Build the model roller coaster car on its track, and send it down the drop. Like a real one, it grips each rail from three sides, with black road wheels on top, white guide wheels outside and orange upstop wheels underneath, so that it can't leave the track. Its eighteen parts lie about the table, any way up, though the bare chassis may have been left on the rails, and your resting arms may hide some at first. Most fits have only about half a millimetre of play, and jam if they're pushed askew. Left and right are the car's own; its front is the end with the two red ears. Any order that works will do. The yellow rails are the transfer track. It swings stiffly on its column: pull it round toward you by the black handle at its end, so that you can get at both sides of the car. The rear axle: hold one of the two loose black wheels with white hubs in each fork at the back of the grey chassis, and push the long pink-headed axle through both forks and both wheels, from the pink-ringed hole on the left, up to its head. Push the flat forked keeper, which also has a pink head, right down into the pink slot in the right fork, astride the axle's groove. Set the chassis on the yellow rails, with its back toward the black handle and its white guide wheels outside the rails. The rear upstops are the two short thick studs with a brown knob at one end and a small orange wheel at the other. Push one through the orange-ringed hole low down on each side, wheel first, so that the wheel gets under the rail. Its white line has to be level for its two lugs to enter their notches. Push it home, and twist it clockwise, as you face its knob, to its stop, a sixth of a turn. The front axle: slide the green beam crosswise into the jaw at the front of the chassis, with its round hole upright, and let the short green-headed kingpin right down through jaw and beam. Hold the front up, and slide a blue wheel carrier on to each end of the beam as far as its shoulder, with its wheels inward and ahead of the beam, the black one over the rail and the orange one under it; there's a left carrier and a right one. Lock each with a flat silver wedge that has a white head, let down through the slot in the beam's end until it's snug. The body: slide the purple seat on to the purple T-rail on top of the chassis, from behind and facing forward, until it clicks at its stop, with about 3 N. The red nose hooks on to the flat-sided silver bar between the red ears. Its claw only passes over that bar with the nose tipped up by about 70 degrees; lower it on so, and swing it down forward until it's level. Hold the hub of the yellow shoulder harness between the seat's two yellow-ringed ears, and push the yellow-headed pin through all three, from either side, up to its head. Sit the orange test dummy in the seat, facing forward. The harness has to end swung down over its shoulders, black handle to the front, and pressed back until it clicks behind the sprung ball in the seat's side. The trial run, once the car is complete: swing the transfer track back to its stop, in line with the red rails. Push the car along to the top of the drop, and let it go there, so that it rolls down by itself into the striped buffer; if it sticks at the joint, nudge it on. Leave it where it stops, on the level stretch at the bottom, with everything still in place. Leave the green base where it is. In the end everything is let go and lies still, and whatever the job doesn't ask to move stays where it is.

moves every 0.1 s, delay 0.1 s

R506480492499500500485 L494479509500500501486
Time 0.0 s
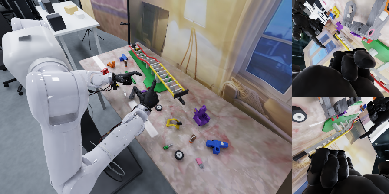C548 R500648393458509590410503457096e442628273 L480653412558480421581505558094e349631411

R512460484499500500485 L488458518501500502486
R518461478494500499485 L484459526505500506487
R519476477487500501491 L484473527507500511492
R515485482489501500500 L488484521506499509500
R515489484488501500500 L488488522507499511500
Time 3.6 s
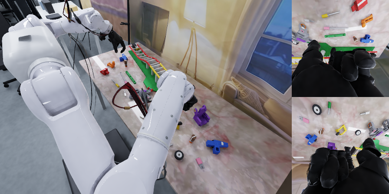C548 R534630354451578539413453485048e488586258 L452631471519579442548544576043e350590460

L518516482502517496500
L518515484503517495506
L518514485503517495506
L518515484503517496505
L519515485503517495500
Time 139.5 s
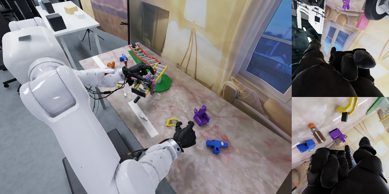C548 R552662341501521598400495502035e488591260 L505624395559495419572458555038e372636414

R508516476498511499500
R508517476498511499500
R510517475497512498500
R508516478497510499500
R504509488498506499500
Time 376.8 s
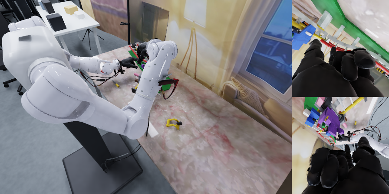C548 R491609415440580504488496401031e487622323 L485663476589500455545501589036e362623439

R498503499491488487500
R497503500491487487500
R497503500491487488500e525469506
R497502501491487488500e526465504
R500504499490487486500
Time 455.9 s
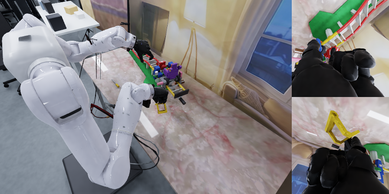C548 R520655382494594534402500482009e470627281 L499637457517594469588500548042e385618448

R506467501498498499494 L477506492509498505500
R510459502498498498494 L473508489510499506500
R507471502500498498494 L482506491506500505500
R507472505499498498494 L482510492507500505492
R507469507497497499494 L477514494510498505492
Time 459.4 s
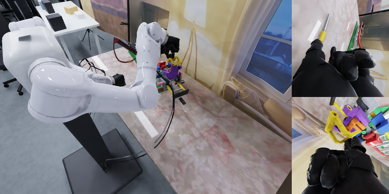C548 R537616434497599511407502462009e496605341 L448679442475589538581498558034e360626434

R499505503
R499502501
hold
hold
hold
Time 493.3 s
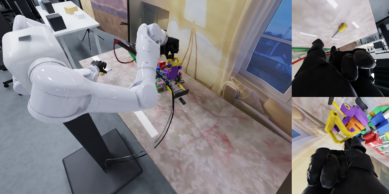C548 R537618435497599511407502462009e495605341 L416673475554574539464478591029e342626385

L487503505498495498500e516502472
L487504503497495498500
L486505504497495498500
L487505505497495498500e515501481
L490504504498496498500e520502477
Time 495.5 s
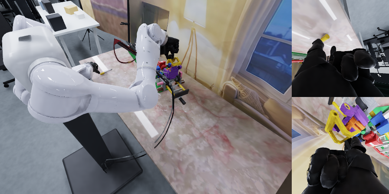C548 R537618435497599511407502462009e495605341 L400680480554574539444497583029e355627368

L493503503498497499500
L494503502
L497501501
hold
hold
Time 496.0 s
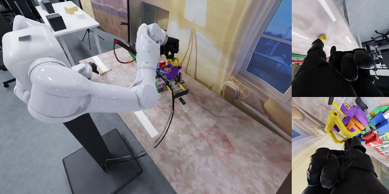C548 R537618435497599511407502462009e495605341 L397681480554574539442499581030e358629369

hold
L505508504500495501500
L510514507499491501500
L516514506498493500500
L513511506499495500500
L510509505500496500500e523506502
L509508503e522504499
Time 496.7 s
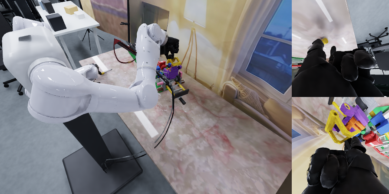C548 R537618435497599511407502462009e495605341 L401687484547576545433498574030e365632372

L506507503499498500500
L503505503
L504504503500499500494
L503504503500499500494
L504505503e511502501
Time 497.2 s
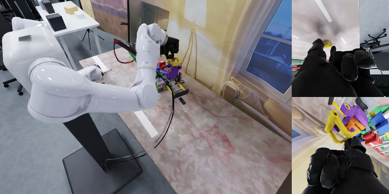C548 R537618435497599511407502462009e495605341 L403689484546576545431499572027e371633373

L503504503e510501500
L502502501500499500481
L500500500500500500481
L500500500500500500495
L500500500500500500495
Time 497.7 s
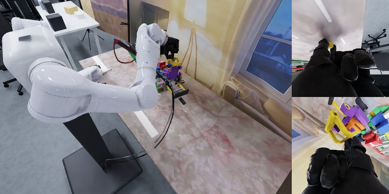C548 R537618435497599511407502462009e495605341 L404691485546576545431499572013e373634373

L500500500500500500495
hold
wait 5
L495485495500502498490
L490471490499504495490
L483468482499508491490
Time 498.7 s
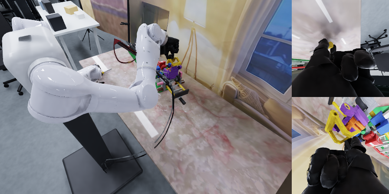C548 R537618435497599511407502462009e495605341 L403687484549576544432501573013e370632371

L480473476498512488490
L472476474498512489490e445468476
L471476474498512489490e444463480
L472476474498514490490
L472477475498513489490
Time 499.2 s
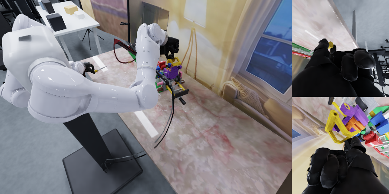C548 R537618435497599511407502462009e495605341 L395674472574562527452519586013e349618359

L472477475498512489490
L471478475498512490490e465454490
L471478475498512490490e466454495
L472480474497514490490
L475480474497513489490
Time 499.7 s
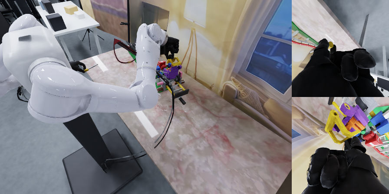C548 R537618435497599511407502462009e495605341 L384661459591542505480531593013e334598352

L478481475497513490490
L493480477497513490490
L507478478497513489490e499493498
L521481483498510491490e507505495
L527484491499506493490
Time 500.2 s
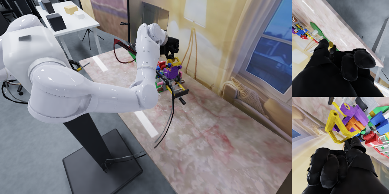C548 R537618435497599511407502462009e495605341 L381650447596521482509538592013e329587352

L534483492499507492490
L523490494499505495490
L524490494499505495490e507512498
L530488492499506494490e509514498
L535483493500506492490
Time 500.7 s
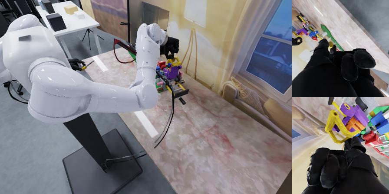C548 R537618435497599511407502462009e495605341 L394644443595511472522538590013e330590352

L523489494499504495490
L524489494499505495490
L530487492499506494490
L536484491499507493490
L524489494499505495490
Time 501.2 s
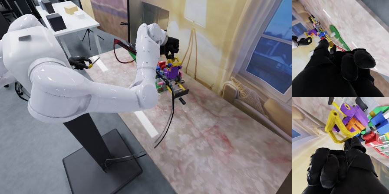C548 R537618435497599511407502462009e495605341 L408638440593501464533537587013e331595353

L524488493499505495490
L529487492499506494490e504515506
L535483490499507492490e504519509
L524488494499505495490
L524489493500505495490
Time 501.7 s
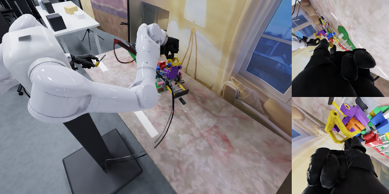C548 R537618435497599511407502462009e495605341 L421632436589492456544535583013e332601357

L530487492499506493490
L535483490499507492490
L523488493500505495490
L523488493499505495490
L530487491498506494490
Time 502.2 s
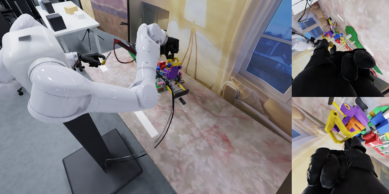C548 R537618435497599511407502462009e495605341 L433627433584483449554532578013e333608362

L535483490499507493490
L523488493499505495490
L524492493496505497490
L531494492492506498490
L535490491492507497490
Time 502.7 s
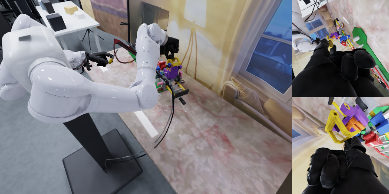C548 R537618435497599511407502462009e495605341 L447622430578475443562533571013e338617370

L534494493488507499490
L534498494484507502490
L532501495483506504490
L529502496484505504490
L528503496484505505490
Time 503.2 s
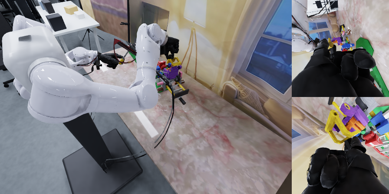C548 R537618435497599511407502462009e495605341 L463622428574462444567552553013e348629381

L527503496483505505490e522515525
L527502496483506505490e524513524
L527505497484506505490
L528503497484505505490
L528503496483505505490
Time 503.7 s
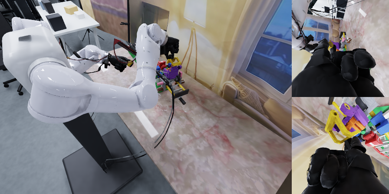C548 R537618435497599511407502462009e495605341 L476625427574454452563572528013e360635391

L527502494483505505490
L526503494483505506490
L525502491483505505490
L524501490483505505490
L523500486483505505490
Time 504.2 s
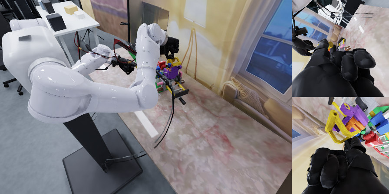C548 R537618435497599511407502462009e495605341 L488628424577448462555583498013e374638397

L522499485483505505490
L521499482483505505490
L520499480483505506490
L518503479484505508490e484493562
L518507476482507511490e493492554
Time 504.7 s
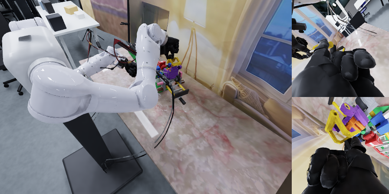C548 R537618435497599511407502462009e495605341 L498626417577443473549582470013e381638403

L513510480487506509490e498493538
L512509482489505508490e505495521
L512505485490504506490
L511501486490503504490
L507500492494502502490
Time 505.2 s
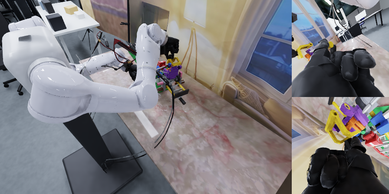C548 R537618435497599511407502462009e495605341 L505628408583447480536576446013e381636417

L505501493496502502490e502497511
L506501492495502502490e502496512
L505503492496502502490
L505502493496502502490
L505500493495501502490
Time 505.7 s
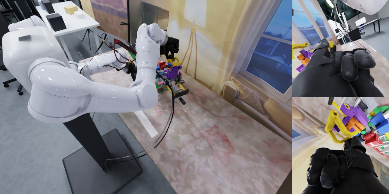C548 R537618435497599511407502462009e495605341 L508628406584448482532573440013e383635419

L505499493495501502490e502496513
L504500495496501501490e500493520
L502504497
L501502498
hold
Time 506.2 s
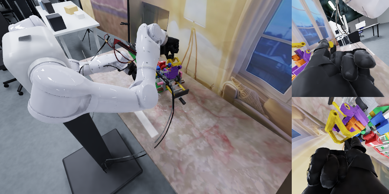C548 R537618435497599511407502462009e495605341 L510628403584449484530570435013e385634423

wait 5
R500504502498499500494
R500507503496499499494
R499508503497499499494
R499507502
R500508501500500497494
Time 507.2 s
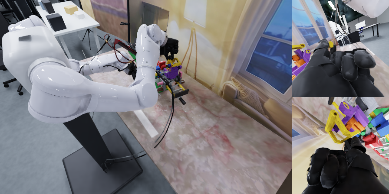C548 R537620436498600508408501461009e495605342 L510628403584449484530570435013e385634423

R500509501502500495494
R499508500501499497494
R500507499
R499503499
R498503499
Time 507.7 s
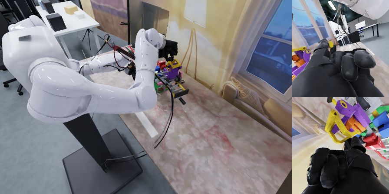C548 R537623436502600510408506461009e494607341 L510628403584449484530570435013e385634423

R498502499499500501494
R498501499
R499501500499500503494
R499501501498500504494
R501502501
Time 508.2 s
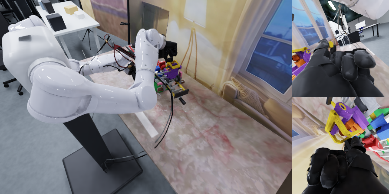C548 R536624436499600508408502461009e494607341 L510628403584449484530570435013e385634423

R501503501
R501505501
R500506501
R499508501
R499508501
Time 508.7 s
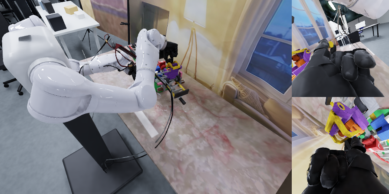C548 R537626436498600507408501461009e494607342 L510628403584449484530570435013e385634423

R499506501
R499502501
hold
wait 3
L501498501
L502497503
